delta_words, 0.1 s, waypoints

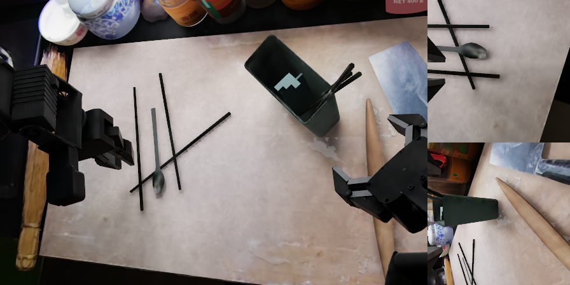R -25 561 140, -48 64 59, -77 1 -64, 81. L -437 653 187, 2 99 -15, -98 -1 -20, 20. Camera 735, -36 89 27, 93 37 0

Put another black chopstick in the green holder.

R up 1 tipaway 0 open 1 L left 1 down 16 near 1 tipaway 1 cw 2 open 1
